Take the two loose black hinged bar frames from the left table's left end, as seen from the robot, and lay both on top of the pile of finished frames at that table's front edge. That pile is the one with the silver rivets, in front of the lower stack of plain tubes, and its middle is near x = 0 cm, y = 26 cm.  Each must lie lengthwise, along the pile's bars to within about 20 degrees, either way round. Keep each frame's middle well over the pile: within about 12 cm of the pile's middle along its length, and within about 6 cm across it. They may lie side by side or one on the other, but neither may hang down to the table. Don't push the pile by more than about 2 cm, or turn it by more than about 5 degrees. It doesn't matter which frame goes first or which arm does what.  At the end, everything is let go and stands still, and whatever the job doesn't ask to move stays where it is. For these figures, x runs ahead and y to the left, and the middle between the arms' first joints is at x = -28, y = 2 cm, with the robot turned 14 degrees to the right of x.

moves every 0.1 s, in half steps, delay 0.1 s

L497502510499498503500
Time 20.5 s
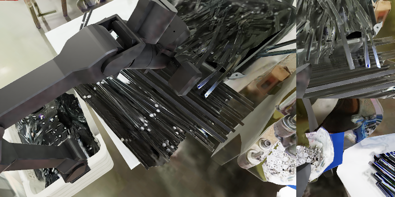C564 R590611245558565548563501422087 L522611334561566544559499419087

L492508533498492505500
L480516568496484510500
L463522601493476514500
L441532627490468517500
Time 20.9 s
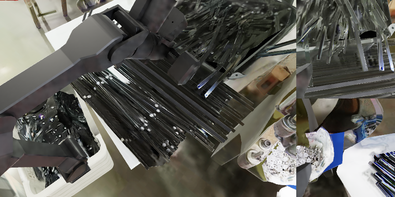C564 R590611245558565548563501422086 L519614343554570547566500425086

L416544645484462519500
L390556656481458518500
L364566655478458515500
L337572647475456514500
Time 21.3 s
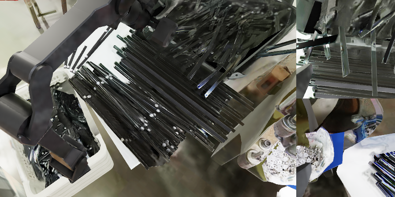C564 R590611245558565548563501422086 L500624372531581549583502445086

L319580628473456513500
L309584604473458509500
L310582576476462505500
L324574551479468502500
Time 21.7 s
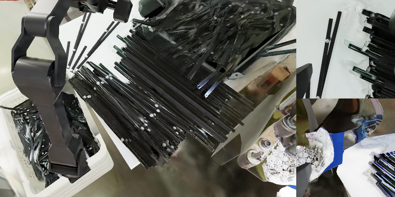C564 R590611245558565548563501422086 L464640396511591539596500472086

L350566530481472501500
L387550515487480499500
L434530507493488499500
L475510503
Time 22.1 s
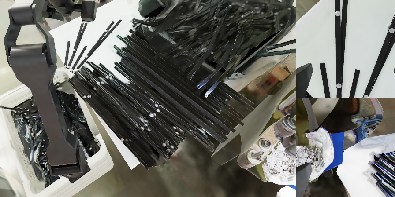C564 R590611245558565548563501422086 L436652401505595530599498490086

hold
hold
hold
hold
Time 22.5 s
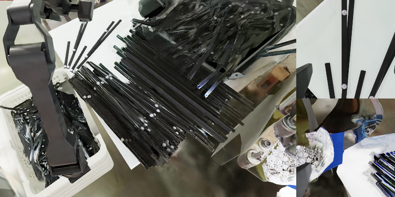C564 R590611245558565548563501422086 L435653402505595529599498490086

hold
L499510503500500500460
L499524503498500501460
L497528503500500500460
L497530503500500500480
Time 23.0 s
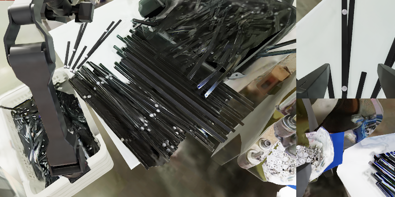C564 R590611245558565548563501422086 L435656402505596529599498490039

L497528503
L499528503
L498530501
L497528503
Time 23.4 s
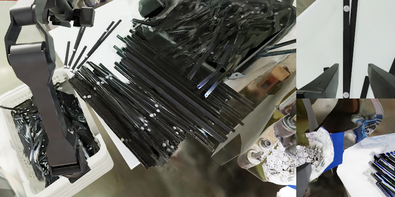C564 R590611245558565548563501422086 L434661403505595529600498491030

L497528503
L499526503
L498518501
L500518500
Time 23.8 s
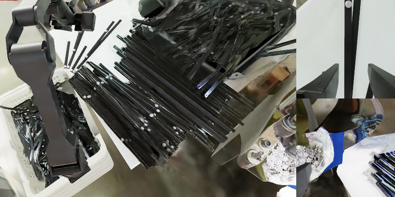C564 R590611245558565548563501422086 L434666403505596529600498491030

L501516502
L499518503
L499518503
L500516504
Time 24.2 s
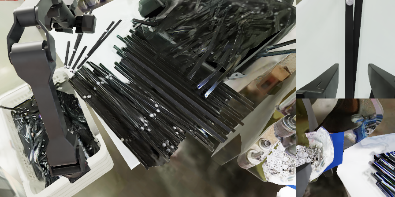C564 R590611245558566548563501422086 L434669403505596529600498491030

L501516502
L501514502
L501512502
L501510502
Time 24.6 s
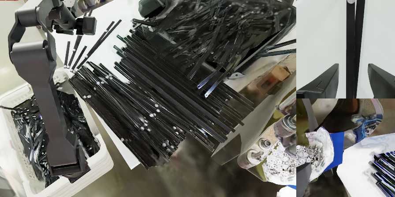C564 R590611245558566548563501422086 L434672404505596529600498491030

L503510501
L501510502
L501512502
L501510502
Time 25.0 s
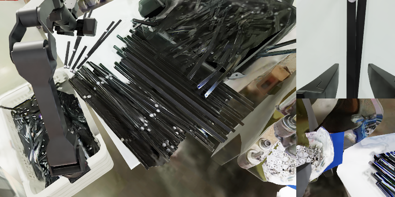C564 R590611245558566548563501422086 L434674404505596529600498491030

L501508502
L503510501
L501510502
L500512500
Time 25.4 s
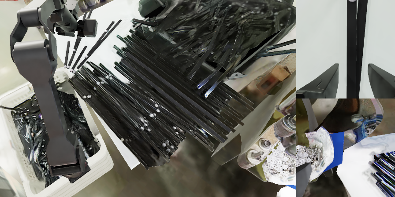C564 R590611245558566548563501422086 L434675405505596529600498490030

L501510502
L501510502
L501506502
hold
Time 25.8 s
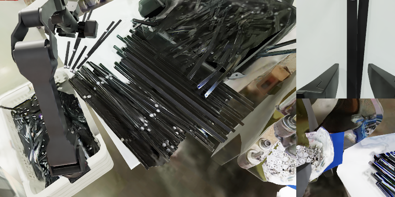C564 R590611245558566548563501422086 L434677405505595529600498490030

hold
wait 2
L501504497
hold
hold
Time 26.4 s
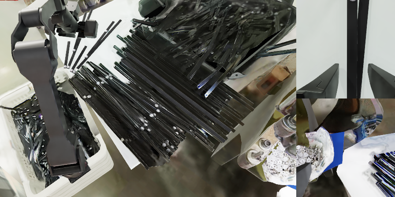C564 R590611245558566548563501422086 L434677405505595529600498490030

L500502500501502502470
L500502500501502502470
L498488501503502501484
L500500500500500500486
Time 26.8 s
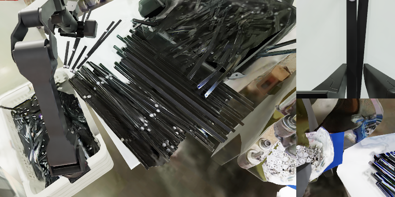C564 R590611245558566548563501422086 L433677405504595530600499491015

L500500500500500500486
L500496500500500500486
hold
hold
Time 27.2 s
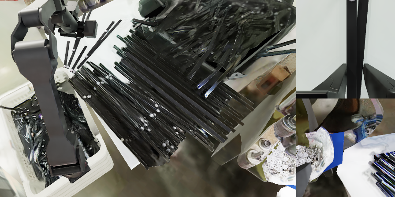C564 R590611245558566548563501422086 L433677405504595530600499490014

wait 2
L501500497
L499488498
L500480500
L501474502
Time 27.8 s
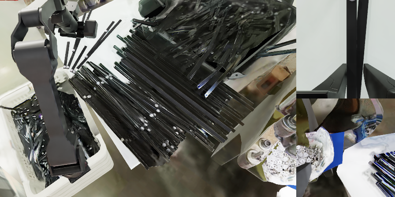C564 R590611245558566548563501422086 L433677405504596528600498490014

L499468503502498499490
L499468503502492499490
L499468503503488501490
L499468503503480501490
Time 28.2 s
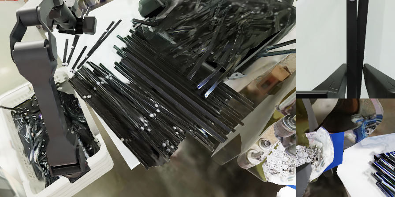C564 R590611245558566548563501422086 L433672405504596528600498493014

L499468503502476499490
L496468501500472500490
L498468501500468500490
L499466503503466501490
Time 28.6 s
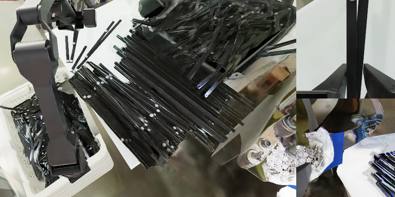C564 R590611245558566548563501422086 L433666405499596528600498510014

L501470502503466501490
L499468503503466501490
L498468501502466499490
L499478503502480499490
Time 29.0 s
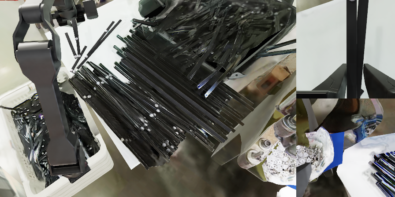C564 R590611245558566548563501422086 L433661405491596527595500533014

L499490503501492502490
hold
L499496503
hold
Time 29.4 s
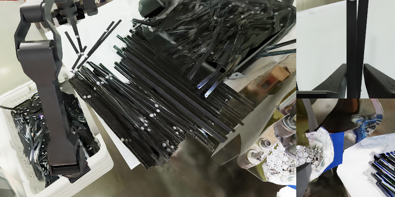C564 R590611245558566548563501422086 L433659405488596526592501539014

L501494502
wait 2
L506498498
L520494490499496498490
L539492474499490496490
L558488457496486495490
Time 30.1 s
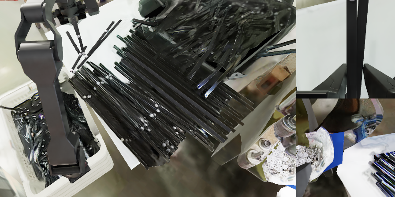C564 R590611245558566548563501422086 L435658404488596526591500540014

L570484444494482496490
L578484432494480496490
L581484418495476498490
L579486406495474498490
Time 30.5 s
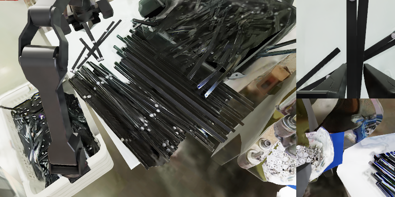C564 R590611245558566548563501422086 L450655392487597521586500552014

L575488397496474500490
L568490389496474501490
L554492386499472503490
L544494388501472504490
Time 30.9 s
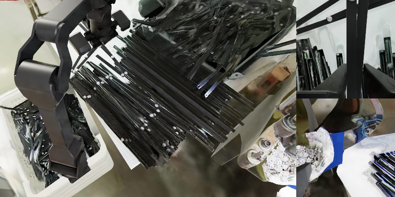C564 R590611245558566548563501422086 L464651371482597516575503566014

L531498393502474506490
L520500399502478506490
L512502411504480505490
L504504423504482505490
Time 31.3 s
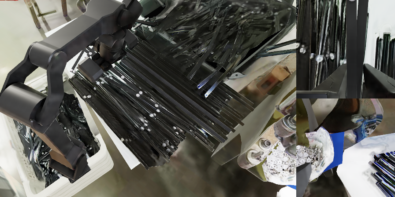C564 R590611245558566548563501422086 L470650351475596515562504578014

L500506440504484505490
L499504455503488503490
L498502473503494501490
L498500490
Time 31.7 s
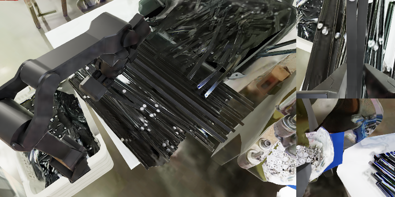C564 R590611245558566548563501422086 L470650339471595515554503584014

hold
hold
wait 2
L504510500
L509516501
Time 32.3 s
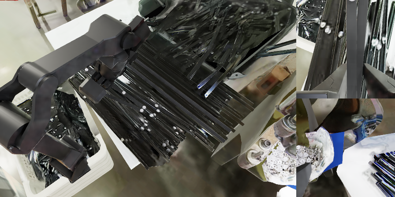C564 R590611245558566548563501422086 L470650339471594515554503584014

L508516503
L508514503
L507514501
L507514501
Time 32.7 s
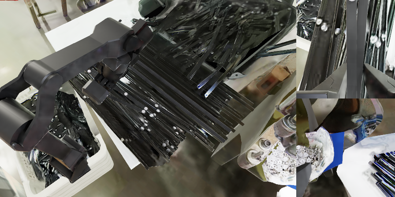C564 R590611245558566548563501422086 L472653339471594515554503584014

L505512502
L505510502
L503510501
L503508501
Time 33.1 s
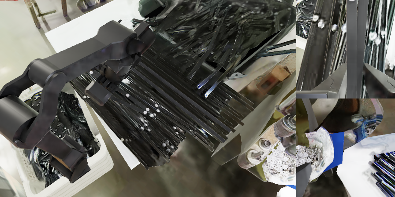C564 R590611245558566548563501422086 L473656339471594515554503584014

L505510502
L505510502
L504508500
L502508499
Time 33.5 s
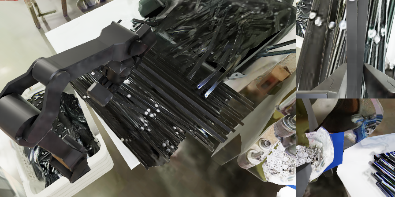C564 R590611245558566548563501422086 L473657339471594515554503584014

L503508501
L503510501
L503510501
L503510501
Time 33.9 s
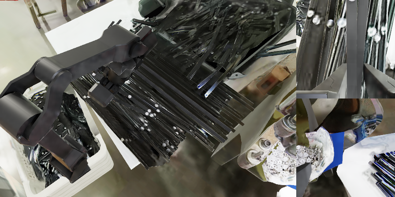C564 R590611245558566548563501422086 L474659340471594515554503584014

L502510499
L501504502
L500502500
hold
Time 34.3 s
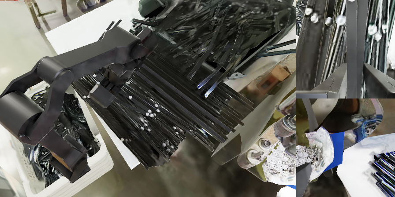C564 R590611245558566548563501422086 L474660340471594515554503584014

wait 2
L498500501500500500514
L498500501500500500514
L500500500500500500514
hold
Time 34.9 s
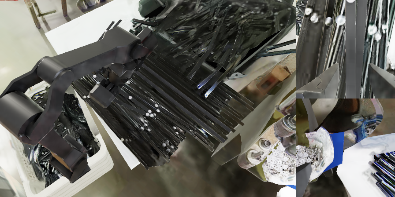C564 R590611245558566548563501422086 L474660340471594515554503584030

L500486500
L500476500
L501470502
L500472500
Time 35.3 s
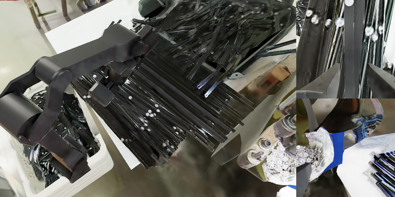C564 R590611245558566548563501422086 L474657340471594515554503584029

L501470502
L500470500
L498480501
L500494500
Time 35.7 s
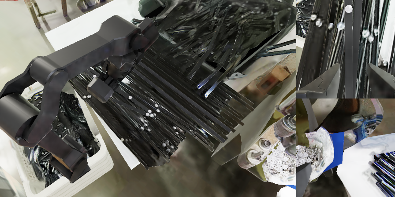C564 R590611245558566548563501422086 L474652340471594515554503584029

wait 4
L501500504500504500500
L501502508497508499500
L501502514495510498500
L500506517493514499500
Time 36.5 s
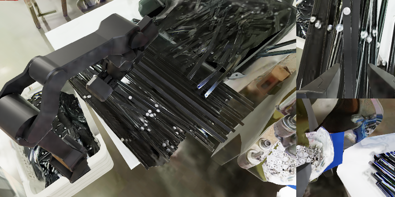C564 R590611245558566548563501422086 L474652341472595515557504582029

L502506521492518497500
L501506525491522495500
L502506527491524495500
L499508530490526496500
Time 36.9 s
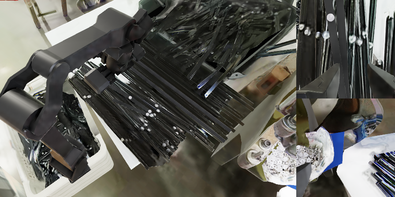C564 R590611245558566548563501422086 L474653345476596513567506574029

L499506535491528495500
L498508538491530495500
L495508541493532494500
L491508542494534491500
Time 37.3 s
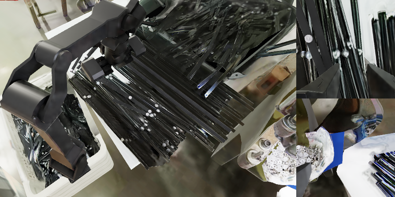C564 R590611245558566548563501422086 L474655352483598511580507560029

L488508546494536491500
L487508548497538493500
L485508549500538494500
L483510550501540493500
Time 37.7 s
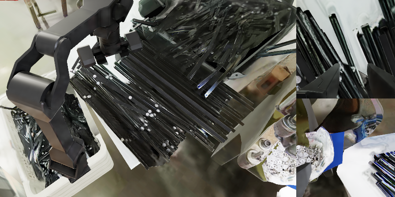C564 R590611245558566548563501422086 L472656362492599511592503538029

L480510551501540493500
L475508551502540495500
L474506549505538496500
L472506548507538495500
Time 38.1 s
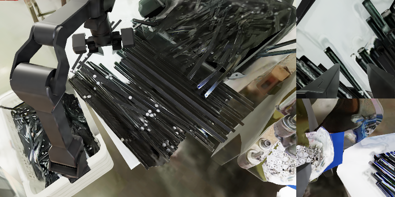C564 R590611245558566548563501422086 L467658372500599513599498512029

L469508547507538497500
L468508545509536496500
L469506542510534498500
L469504540510532498500
